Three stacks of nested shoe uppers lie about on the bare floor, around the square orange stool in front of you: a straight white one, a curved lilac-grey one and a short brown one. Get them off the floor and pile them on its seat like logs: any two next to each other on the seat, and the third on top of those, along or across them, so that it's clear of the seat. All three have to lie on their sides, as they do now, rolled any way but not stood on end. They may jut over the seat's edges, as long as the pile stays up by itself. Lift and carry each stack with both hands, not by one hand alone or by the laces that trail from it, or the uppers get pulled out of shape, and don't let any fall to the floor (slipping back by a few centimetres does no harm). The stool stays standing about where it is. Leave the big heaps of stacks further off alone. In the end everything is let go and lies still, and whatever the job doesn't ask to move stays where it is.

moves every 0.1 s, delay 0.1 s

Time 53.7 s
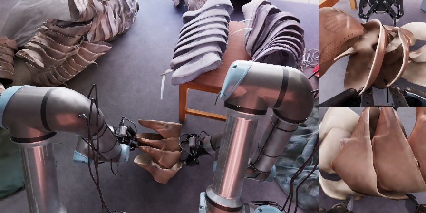C562 R505791336434575506509500600088 L457783346568573494491500400022

R497500499 L503501498
R497499499 L503501498
R497499499 L503500498
R497499499 L503500497
R497499499 L503500497
R497499499 L503500498
R497499499 L503500498
R497499499 L503500498
R495485496 L501486494
R493470492 L500471491
R490446487 L498448485
R488427482 L496429481
R487412478 L494413477
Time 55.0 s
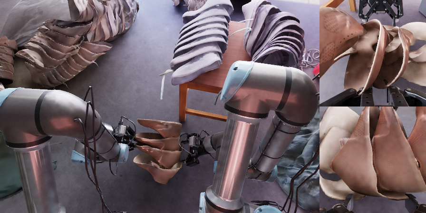C562 R505785335434575506509500600088 L456777344568573494491500400022

R486402476 L494404474
R488422479 L495424478
R490446484 L498448483
R492469490 L499471489
R493484494 L500486493
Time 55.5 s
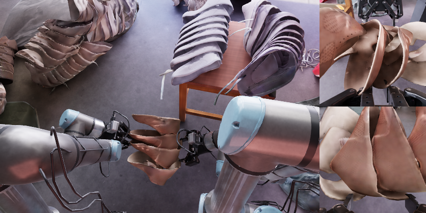C562 R503762329434575506509500600088 L454753339568573494491500400023

R494491497 L501493496
R495495498 L502497497
R495497499 L502499498
R496497499 L503500498
R496498499 L503500498
